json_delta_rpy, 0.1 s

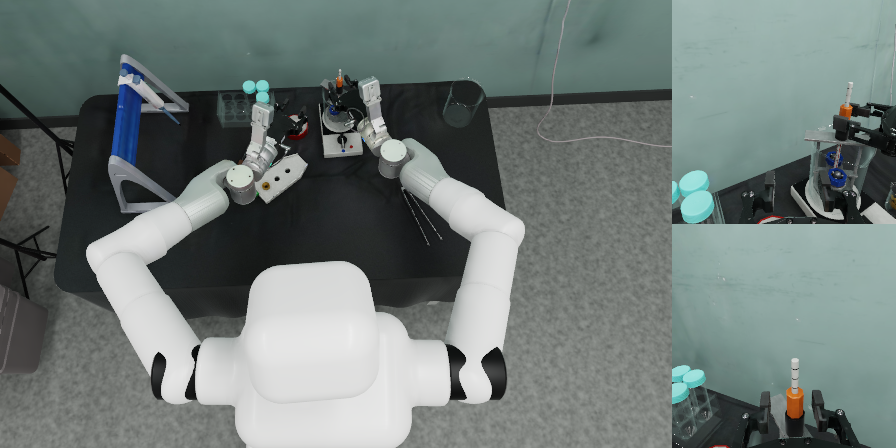R 712 -28 191, 88 47 -7, 47 -88 -1, 39. L 650 90 178, 89 -43 -13, -43 -90 0, 41. Camera -42 -16 1229, 34 0 -94, 0 -100 0

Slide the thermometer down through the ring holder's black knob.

{"right": {"position": {"x": -15.4, "y": -8.4, "z": 1.8}}, "left": {"grip": 0.60}}
